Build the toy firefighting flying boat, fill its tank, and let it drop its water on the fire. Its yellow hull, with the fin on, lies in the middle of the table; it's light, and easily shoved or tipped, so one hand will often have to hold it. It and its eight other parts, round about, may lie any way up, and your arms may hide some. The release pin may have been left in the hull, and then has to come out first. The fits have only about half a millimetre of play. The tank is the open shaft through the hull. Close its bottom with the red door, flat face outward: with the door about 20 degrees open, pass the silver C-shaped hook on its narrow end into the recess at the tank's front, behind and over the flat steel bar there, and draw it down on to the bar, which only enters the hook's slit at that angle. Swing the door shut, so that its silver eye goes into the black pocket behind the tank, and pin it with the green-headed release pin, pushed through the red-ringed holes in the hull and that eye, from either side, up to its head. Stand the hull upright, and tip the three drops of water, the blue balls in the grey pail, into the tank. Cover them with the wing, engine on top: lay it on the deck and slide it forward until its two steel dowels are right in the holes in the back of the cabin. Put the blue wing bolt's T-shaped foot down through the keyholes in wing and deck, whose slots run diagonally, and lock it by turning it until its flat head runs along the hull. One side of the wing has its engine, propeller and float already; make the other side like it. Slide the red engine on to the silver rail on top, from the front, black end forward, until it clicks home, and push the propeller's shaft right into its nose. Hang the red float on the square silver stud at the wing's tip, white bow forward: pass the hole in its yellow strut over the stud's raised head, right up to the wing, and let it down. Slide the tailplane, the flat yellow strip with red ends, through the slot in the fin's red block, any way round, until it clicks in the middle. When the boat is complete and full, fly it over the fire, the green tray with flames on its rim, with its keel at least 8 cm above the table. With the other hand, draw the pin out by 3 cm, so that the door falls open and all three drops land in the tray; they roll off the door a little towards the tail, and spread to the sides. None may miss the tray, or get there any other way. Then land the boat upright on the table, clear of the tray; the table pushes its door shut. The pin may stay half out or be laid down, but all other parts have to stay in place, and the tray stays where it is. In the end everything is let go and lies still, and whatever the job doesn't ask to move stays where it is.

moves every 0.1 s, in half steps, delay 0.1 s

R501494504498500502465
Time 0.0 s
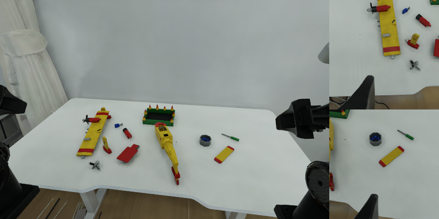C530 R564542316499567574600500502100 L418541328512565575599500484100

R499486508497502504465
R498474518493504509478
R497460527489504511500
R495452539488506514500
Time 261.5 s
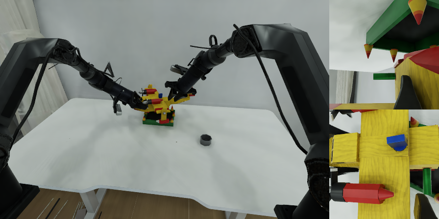C530 R508589425454581535588539527024 L478600430574563522471501596044

R508504513 L514442518507500489490
R508504511 L516442516507500489490
R508504511 L516444516507500489490
R505504509 L514450512507502491490
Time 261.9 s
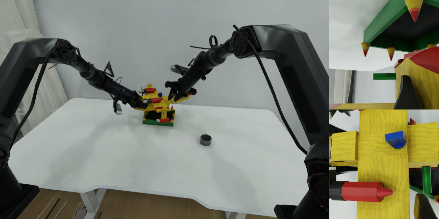C530 R509590426454581536588539527024 L478599431575562523470501595044

R503502506 L511458507505502491490
L508470503503502496490
L506486499
hold
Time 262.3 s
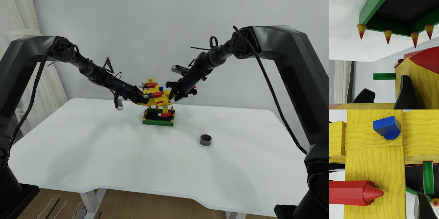C530 R509590426454581537588538526024 L479593432577559524470499596044

L500504498
L502504498
L502504498
L500504498
L500504498
L500504498
L500504498
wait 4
R493514505
R487526510498500502500
R485532510
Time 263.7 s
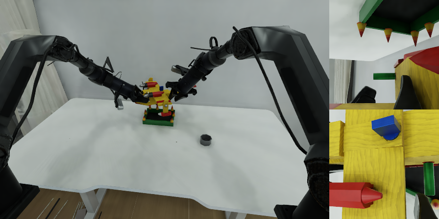C530 R509591428454580538588539526024 L479593432577559524470499596044

R487526506
R484520504
R485516506
R485514506
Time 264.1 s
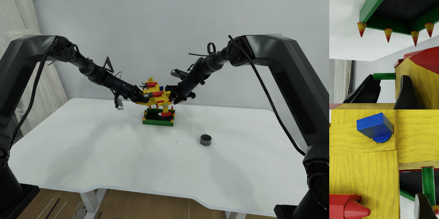C530 R508596429454580537588539526024 L479593432577559524470499596044

R486512502
R484512500
R484512502
R482514502
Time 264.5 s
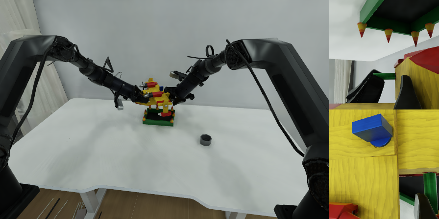C530 R507598430453580537588539526024 L479593432577559524470500596044

R486510500
R490506499
R492502497
R492502497
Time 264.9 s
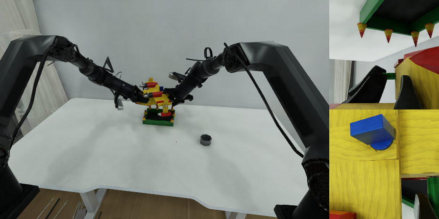C530 R506599430453580537588539526024 L479593432577559524470499596044

R492502497
R492500497
R494500497
R494500497
R496500497
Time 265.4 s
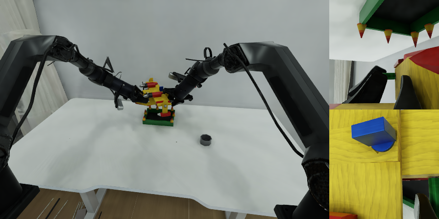C530 R506599430453580537588540525024 L479593432577559524470499596044

R496500497
R496500499
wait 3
R498500498498500500495
R498500498498500500495
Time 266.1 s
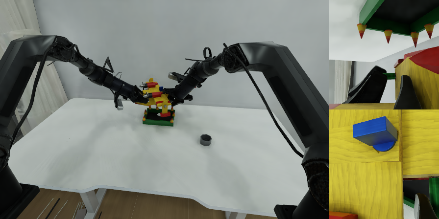C530 R506599430454580537588539526022 L479593432577559524471499596044

R500500498498500500495
R502502498498500500495
R502502498498500500495
R504502497498500500495
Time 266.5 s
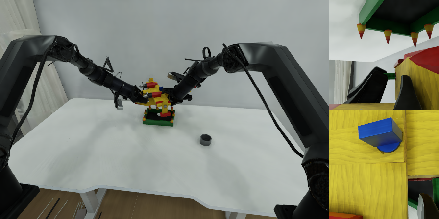C530 R505599430453580537588539526017 L479593432577559524471499596044

R504502499498500500495
R504502501500500500495
R504502501500500500495
R504500501500500500495
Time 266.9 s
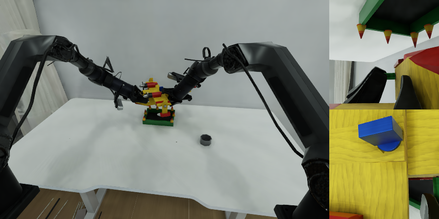C530 R505599430453580537588540525011 L479593432577559524471499596044

R502500500500500500495
R502500500500500500495
R502500500500500500495
R502500500500500500509
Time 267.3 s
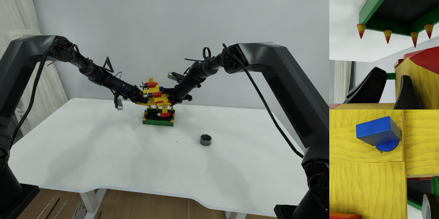C530 R505599430453580537588540525010 L479593432577559524471499596044

hold
hold
hold
R501500494
R504500487
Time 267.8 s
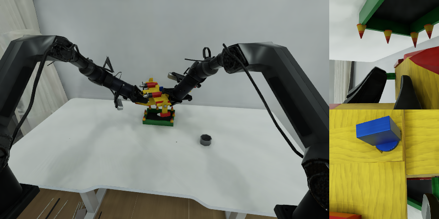C530 R505599430453580537588540525010 L479594432577559524470499596044

R506500483
R506498487
R503498494
hold
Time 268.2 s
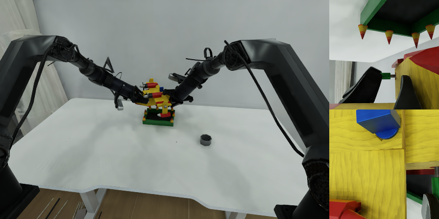C530 R506599428453581536588540525010 L479594432577560524471499596044

hold
hold
hold
hold
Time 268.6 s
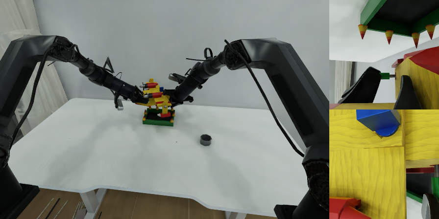C530 R506599427453581536588540525010 L479594432577560524471499596044

hold
hold
hold
R501498504
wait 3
R503498496
R505498489
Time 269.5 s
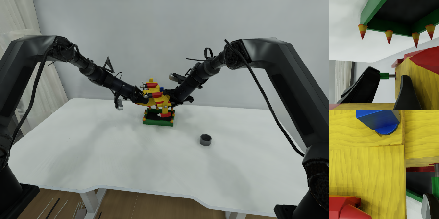C530 R506599427453581536588540525010 L479594432577560524471499596044

R508500485
R507498489
R505498489
R506498487
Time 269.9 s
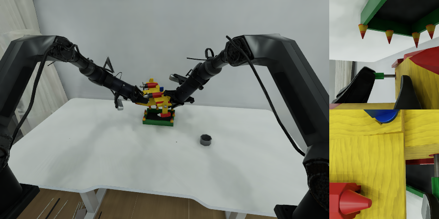C530 R507599425453581536588540525010 L479594432577559524471499596044

R506498483
R504498487
R503498494
hold
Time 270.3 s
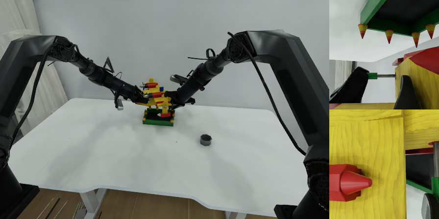C530 R507599423453581536588540525010 L479594432577559524471499596044

hold
hold
hold
hold
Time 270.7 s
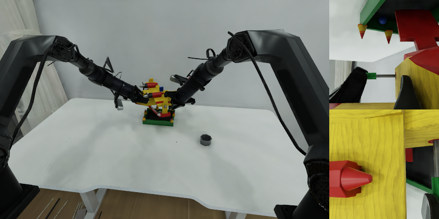C530 R507599423453581536588540525010 L479594432577559524471499596044

hold
hold
hold
hold
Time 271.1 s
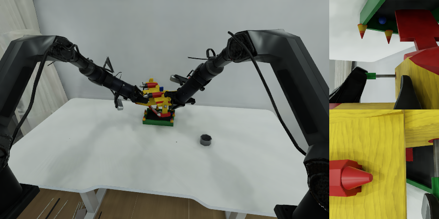C530 R507599423453581536588540525010 L479594432577559524471499596044

hold
hold
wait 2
R500500500500502500514
R500500500500502500511
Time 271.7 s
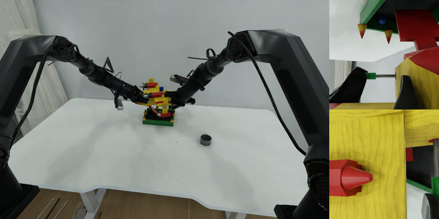C530 R507599423453580537588540525015 L479594432577559524471499596044

R500502500500502500506
R500504500
R500506498
R500506498
R505498493
R509488489
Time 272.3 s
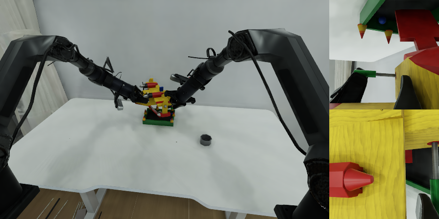C530 R508599423454580537588540525021 L479594432577559524471499596044

R518470484
R524456481
R524458485
R523466489
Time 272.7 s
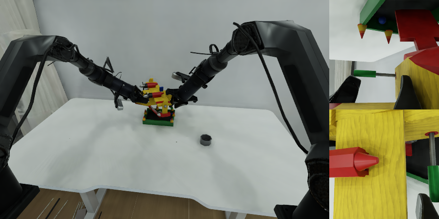C530 R510593420454580537589540524021 L479594432577559524471499596044

R513484492
R507494493
R503498496
R503500496
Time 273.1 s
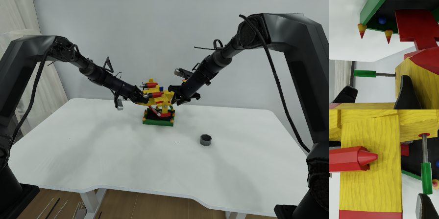C530 R512591419454580538589540524021 L479594432577559524471499596044

R504498497
hold
hold
hold
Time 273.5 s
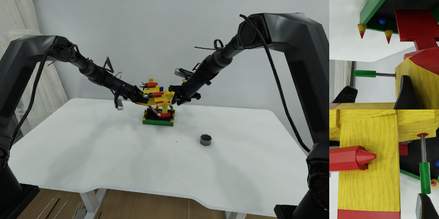C530 R512591419454580538589539524021 L479594432577559524471499596044

hold
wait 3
R500492502 L500494498
R500482502 L501488496
R498462502 L501470496
